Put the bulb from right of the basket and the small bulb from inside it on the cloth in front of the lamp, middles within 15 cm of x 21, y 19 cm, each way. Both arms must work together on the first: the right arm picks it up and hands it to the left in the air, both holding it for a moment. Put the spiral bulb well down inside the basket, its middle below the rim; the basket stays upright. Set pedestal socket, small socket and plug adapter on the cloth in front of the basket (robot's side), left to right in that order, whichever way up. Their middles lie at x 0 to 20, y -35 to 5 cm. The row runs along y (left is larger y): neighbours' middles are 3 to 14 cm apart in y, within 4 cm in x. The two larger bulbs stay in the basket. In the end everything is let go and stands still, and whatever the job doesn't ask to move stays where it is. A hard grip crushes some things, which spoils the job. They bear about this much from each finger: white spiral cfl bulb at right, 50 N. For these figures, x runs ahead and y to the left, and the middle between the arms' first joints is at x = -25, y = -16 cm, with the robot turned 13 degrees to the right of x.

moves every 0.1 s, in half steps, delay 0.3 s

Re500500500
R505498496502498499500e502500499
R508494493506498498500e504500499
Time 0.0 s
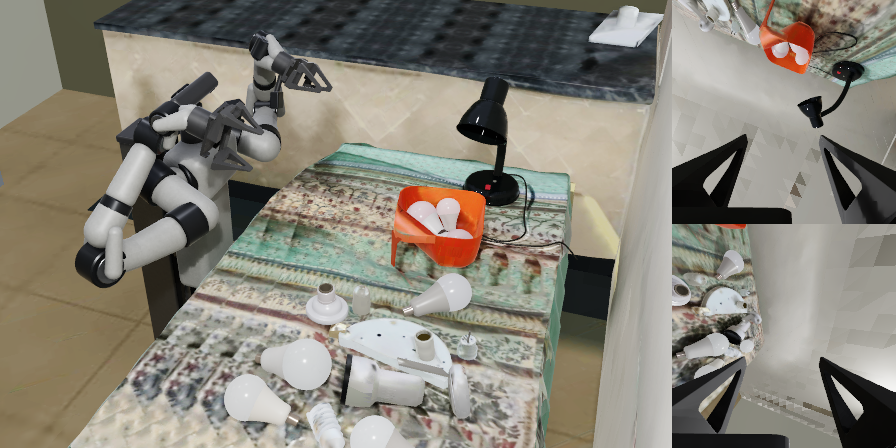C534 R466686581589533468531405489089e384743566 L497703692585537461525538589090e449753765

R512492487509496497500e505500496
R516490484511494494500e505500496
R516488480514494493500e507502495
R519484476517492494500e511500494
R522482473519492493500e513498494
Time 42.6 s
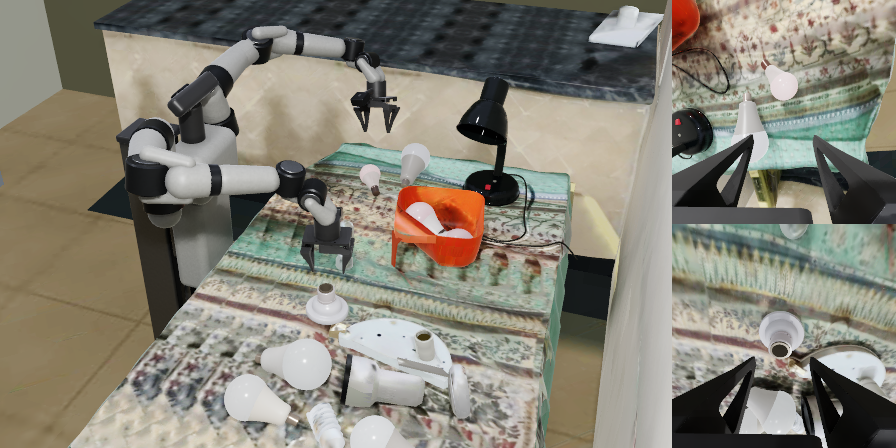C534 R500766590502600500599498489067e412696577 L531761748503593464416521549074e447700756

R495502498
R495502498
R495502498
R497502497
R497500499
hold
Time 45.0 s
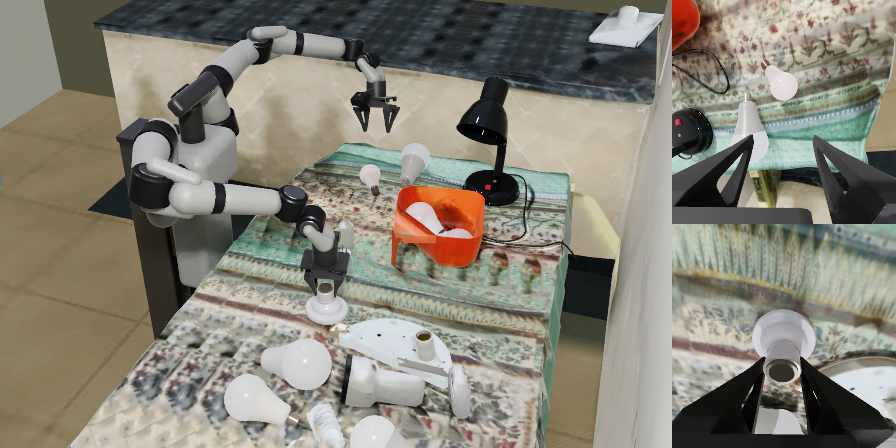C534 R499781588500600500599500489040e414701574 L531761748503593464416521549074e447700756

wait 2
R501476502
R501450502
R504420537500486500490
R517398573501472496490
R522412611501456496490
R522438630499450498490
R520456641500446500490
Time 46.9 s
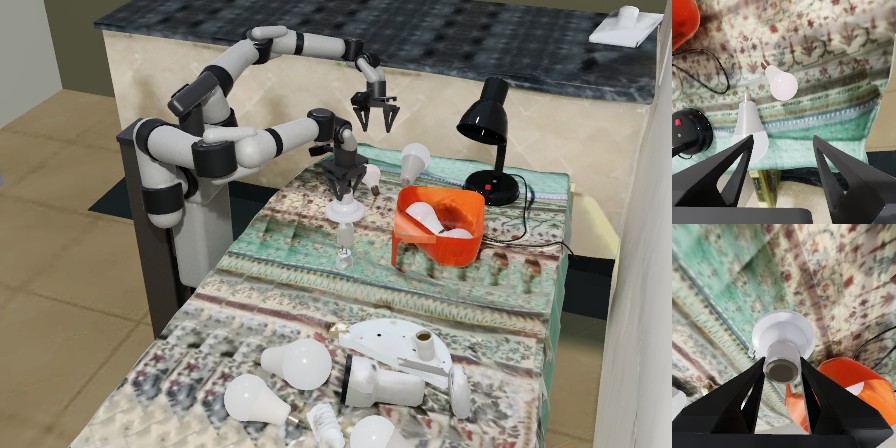C534 R510758659500600500565500576040e444696595 L531761748503593464416521549074e447700756

R506564536499488498490
R504560511
R506558500
R503550497
R506538498
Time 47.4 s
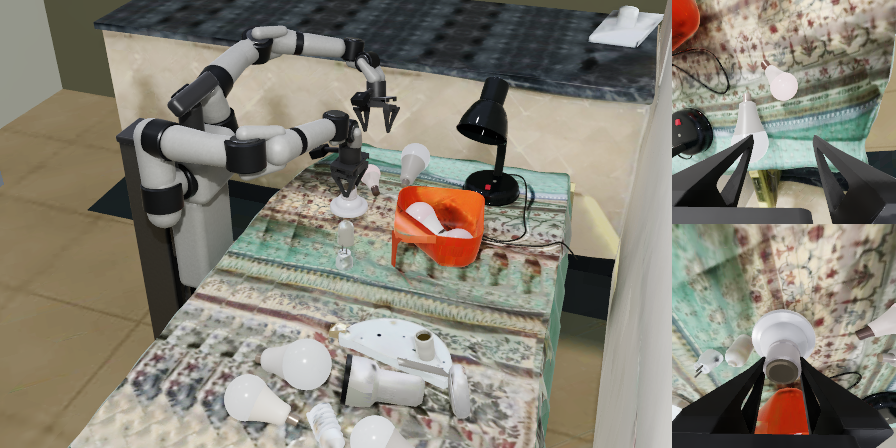C534 R512771678500600500545500590040e457701607 L531761748503593464416521549074e447700756

R506518498
R506506498
R508496497
R508496497
R507496495
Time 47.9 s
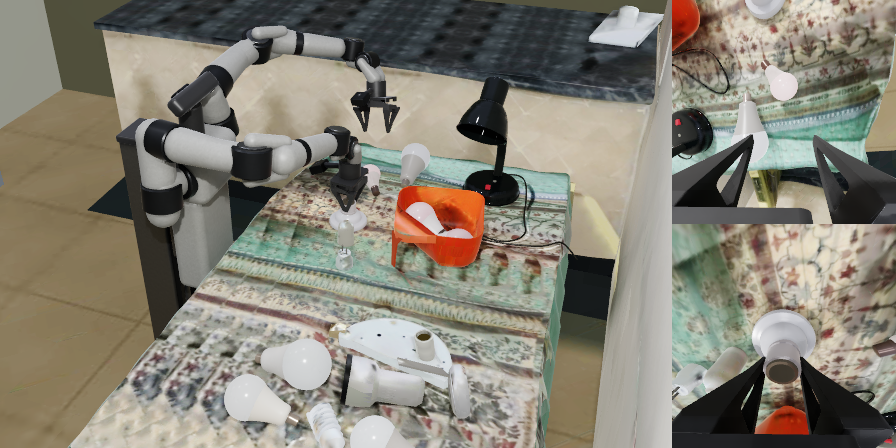C534 R512781678499600500544500590040e459705608 L531761748503593464416521549074e447700756

R507496495
R505496496
R504498499
hold
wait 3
R500500500500500500520
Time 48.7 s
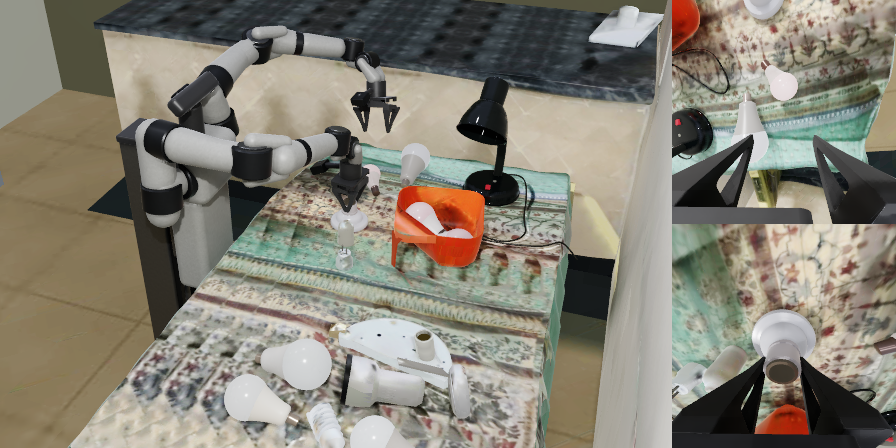C534 R513781678500600500544500590040e459705608 L531761748503593464416521549074e447700756

R500500500500500500520
R500500500500500500519
R500500500500500500505
hold
hold
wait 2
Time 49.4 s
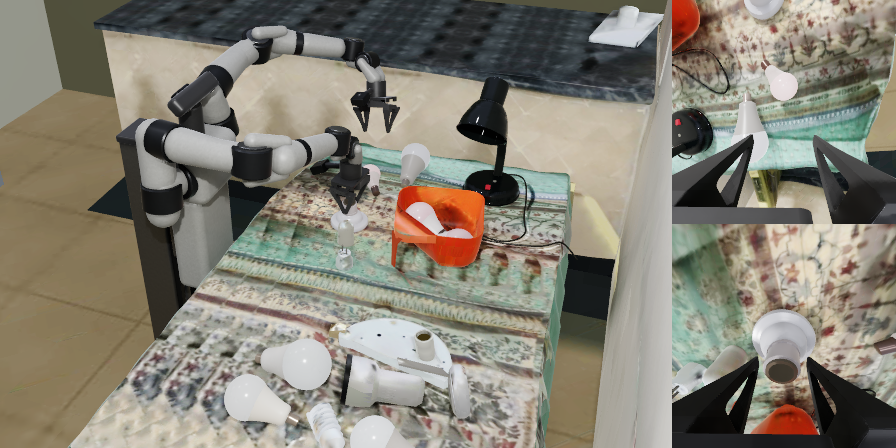C534 R513781678500600500544500590058e459705608 L531761748503593464416521549074e447700756

hold
R500474500
R500448500
R498418469499506498500
R493406437499512498500
R490428391497520497500
R490450368496526495500
R486468357496528495506e409460440
R485474355499528496506e408466449
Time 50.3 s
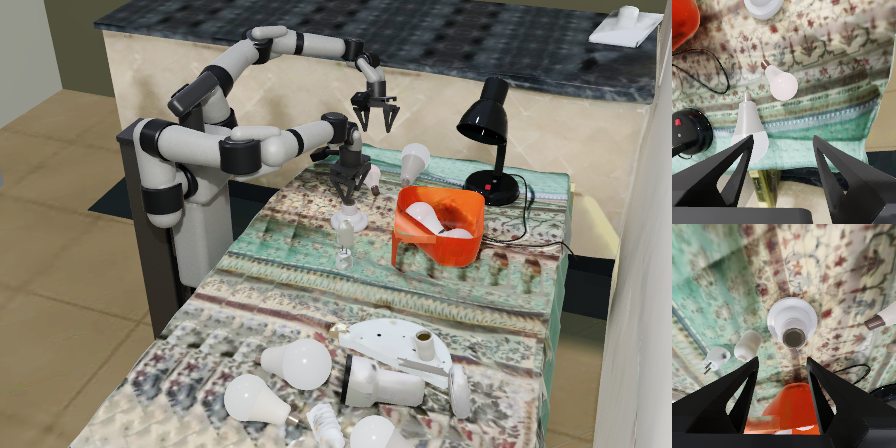C534 R513766670502600500550499587058e452699603 L531761748503593464416521549074e447700756

R487470358500528494506
R486468363500528494500
R484476362498528494500
R484478362498528494500
R483482360498528494505
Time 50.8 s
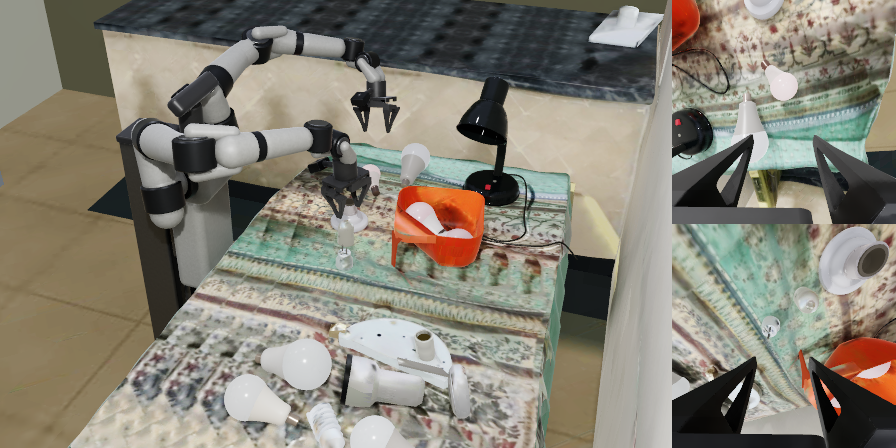C534 R511758636507600496569497572064e432691589 L531761748503593464416521549074e447700756

R487484358498528494505
R487490354498530494506
R485494355498530494500
R482502358498528494505
R482508356499528496500
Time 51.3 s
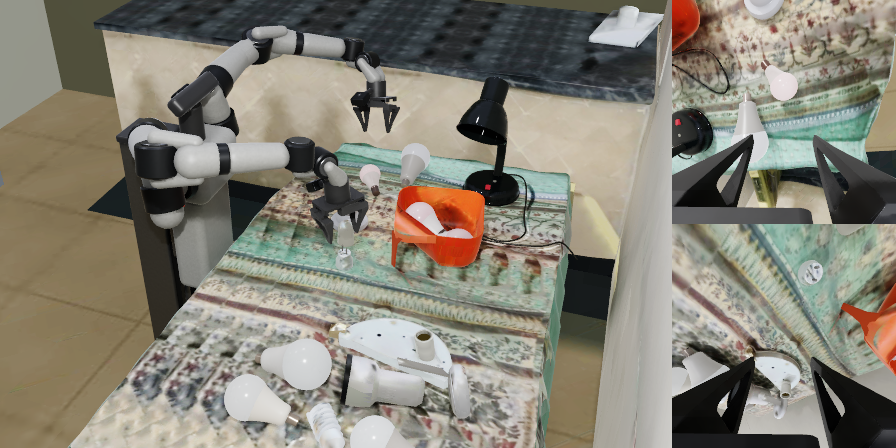C534 R508753602512599493584494553068e416691582 L531761748503593464416521549074e447700756

R482514358499528496500
R485516359501528496500
R486518363500528494505
R488520362500528494505
R489520364498526494505
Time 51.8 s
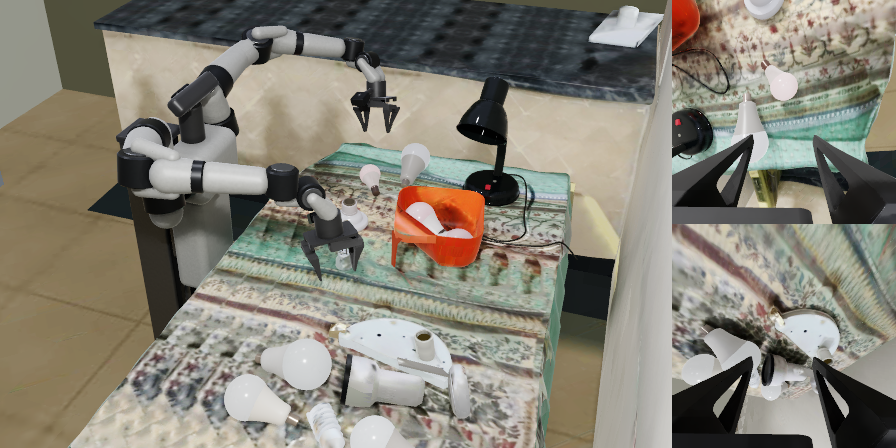C534 R505752565515598487595490531072e408694578 L531761748503593464416521549074e447700756

R487524365499526496500
R487528367501526496500
R491530372500526494500
R493536377501524496505
R493538384501524496505
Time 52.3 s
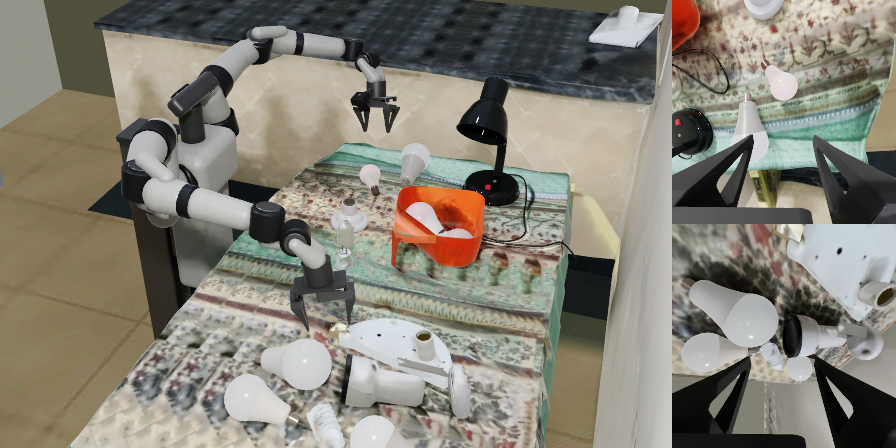C534 R502756529517597481599484506077e412699574 L531761748503593464416521549074e447700756

R499556418501516497505
R501570449502510499500
R507568483
R507554502
R504528505
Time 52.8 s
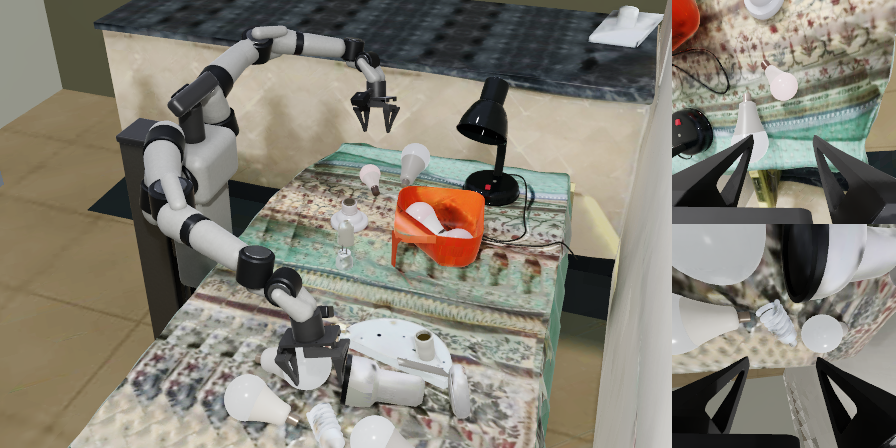C534 R499763499517595476596479485082e424708571 L531761748503593464416521549074e447700756

R502512506
R502504506
R502504506
R502504506
R501502504
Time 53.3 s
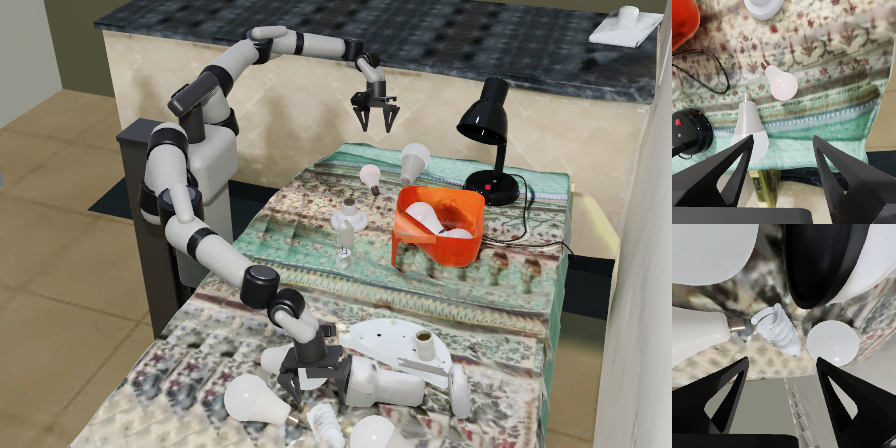C534 R500771498517596476596479484082e428712571 L531761748503593464416521549074e447700756

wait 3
R500514500507502502500
R499524498515504501500
R497538497516506503496
R498548501515504505500
R501552502513502506500
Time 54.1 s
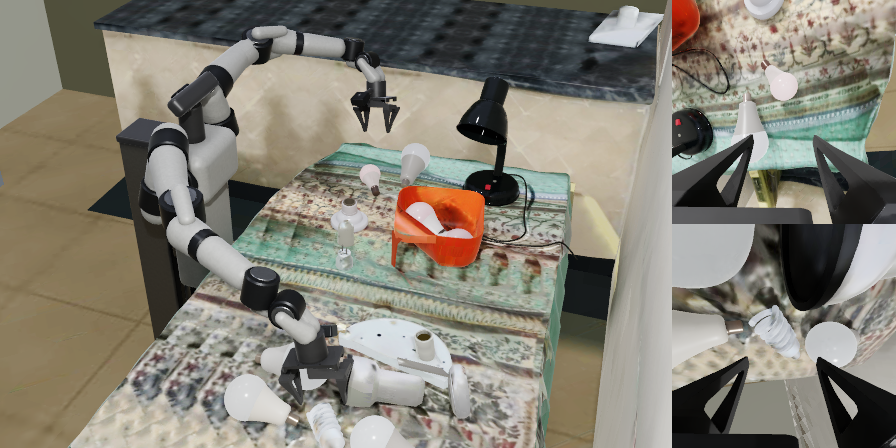C534 R500772498518596479596478483082e429714570 L531761748503593464416521549074e447700756

R499554498510502505500
R497558499506500504500
R503556501
R504544501
R504536501
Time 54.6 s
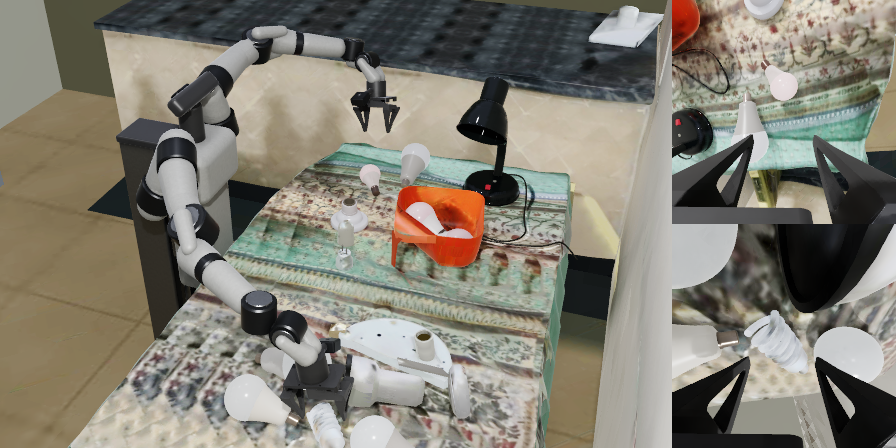C534 R501781496517598488595480477079e433723567 L531761748503593464416521549074e447700756

R501522502
R499510503
R501502502499498503495
R501498502499498503495
R501500502499500503490
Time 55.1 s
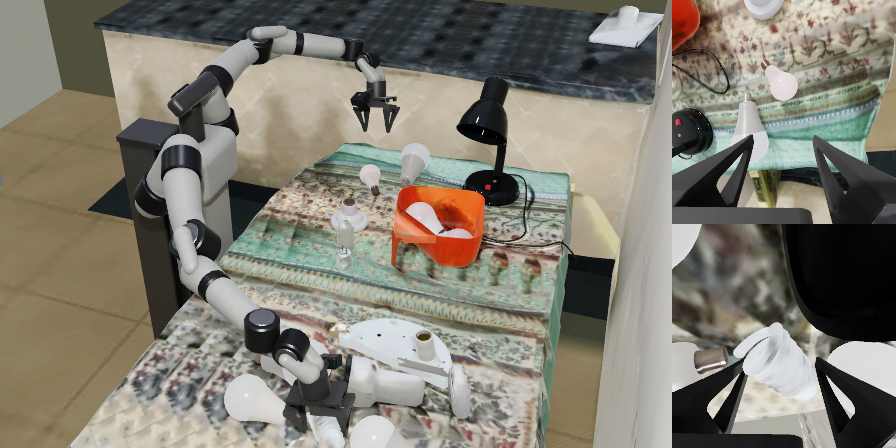C534 R501790496516598489595481477079e434731566 L531761748503593464416521549074e447700756

R499500503501500502490
R501500502500500500490
R500498500500500500490
R499496498500500500490
R499498498500500500495
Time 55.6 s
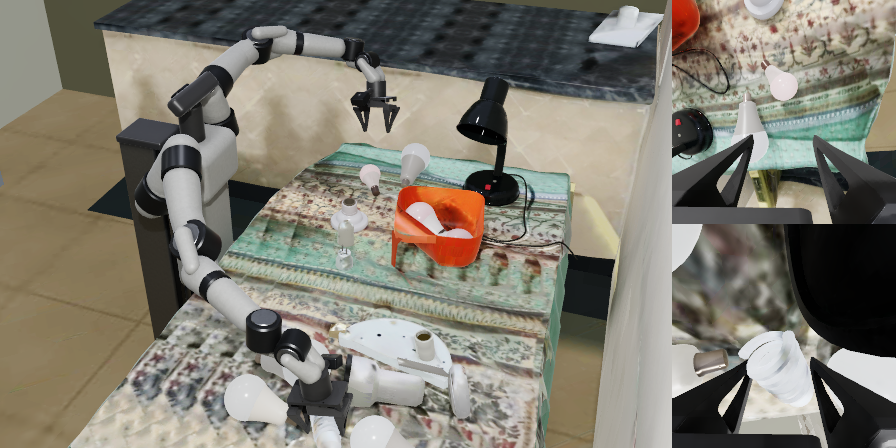C534 R502790496515598489596482478065e434731566 L531761748503593464416521549074e447700756

R498500501500500500495
R499504503500500500495
R502500499499500498505
R501496496
R499498496
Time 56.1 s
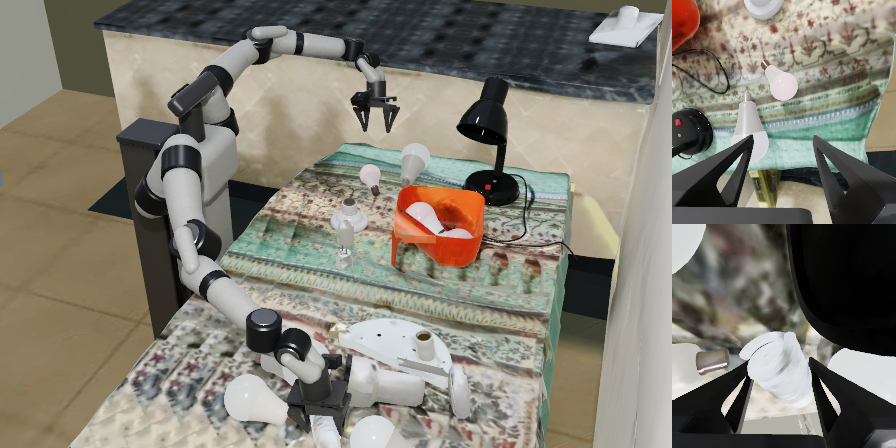C534 R501790497515598489596483478063e434731566 L531761748503593464416521549074e447700756

hold
hold
hold
hold
hold
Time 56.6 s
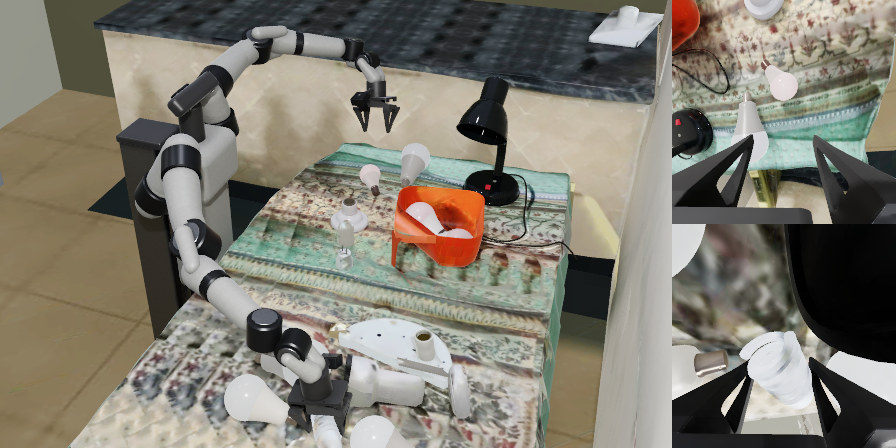C534 R502790497515598489596482478063e434730566 L531761748503593464416521549074e447700756

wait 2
R497472503
R494448506
R494398508
R493366511
R515362537502502495500
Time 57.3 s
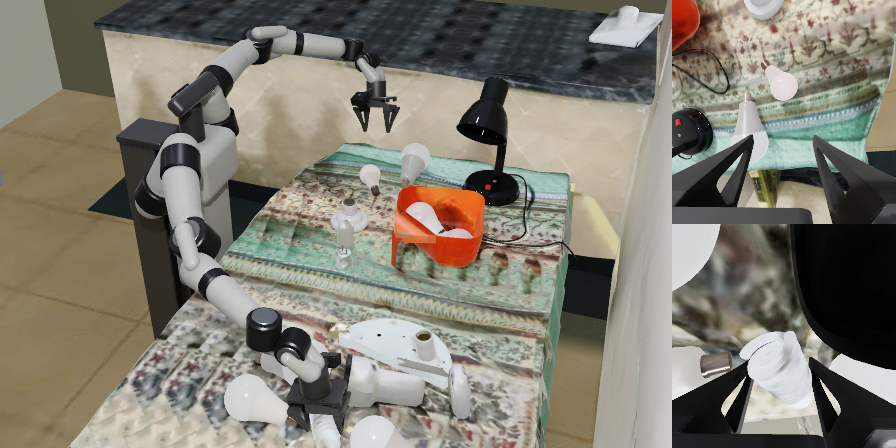C534 R501789498514598490596484479063e433728567 L531761748503593464416521549074e447700756

R538372561505500496500
R568408584507498495500
R591434604511496494500
R596450611511494496500
R593454609512494498500
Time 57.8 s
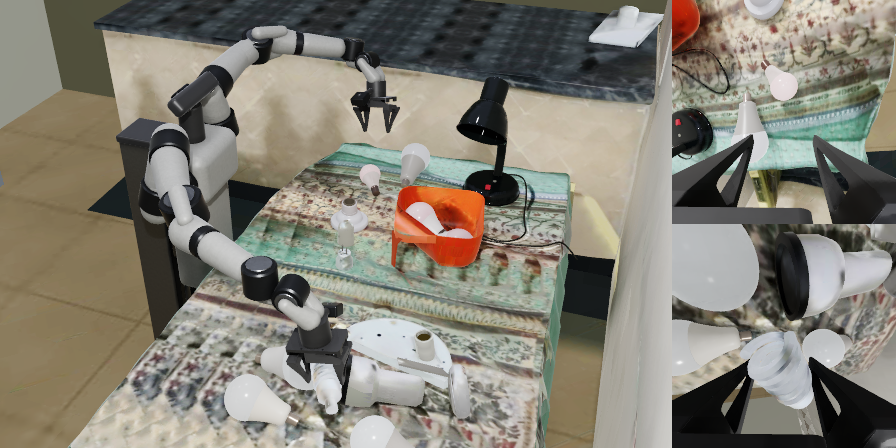C534 R504762506517598492595481476063e430712571 L531761748503593464416521549074e447700756

R593452609511496496500
R597450614513496494500
R596450617513494494500
R593452620513494494500
R586464620511496496500
